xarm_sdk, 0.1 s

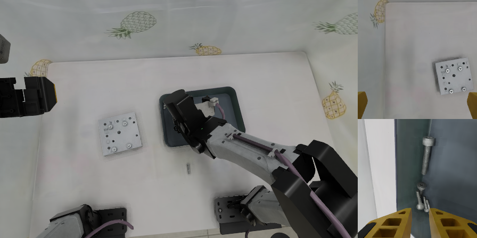R 328 -49 57, 66 13 -74, -73 -16 -67, 15. L 271 274 315, 45 0 -89, 0 -100 0, 94. Camera 77 2 702, 30 -7 -95, -9 -99 4
right.set_servo_cartesian([327.6, -48.5, 56.6, -138.0, -0.6, -78.5])
right.set_gripper_position(139)
left.set_servo_cartesian([271.2, 273.6, 315.3, 179.9, -26.9, -0.2])
left.set_gripper_position(850)

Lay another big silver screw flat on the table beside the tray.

right.set_servo_cartesian([344.9, -47.5, 39.7, -139.1, 1.7, -83.5])
right.set_gripper_position(137)
left.set_servo_cartesian([271.3, 273.6, 315.4, 179.9, -26.9, -0.2])
